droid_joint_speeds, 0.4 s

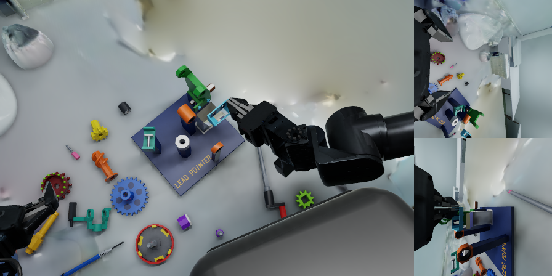R joints -39 -58 89 -123 112 -2 49, 392 -113 164, 78 28 -56, -34 94 0, 3. L joints 25 16 28 -153 6 74 -37, 355 332 284, 79 -21 -58, -27 -96 -1, 107. Camera 164 42 907, 23 -9 -97, -36 -93 0

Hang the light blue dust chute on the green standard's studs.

[0.04, 0.14, 0.01, 0.19, 0.12, 0.08, -0.02, 1.00, 0.00, 0.00, 0.00, 0.00, 0.00, 0.00, 0.00, 0.00]
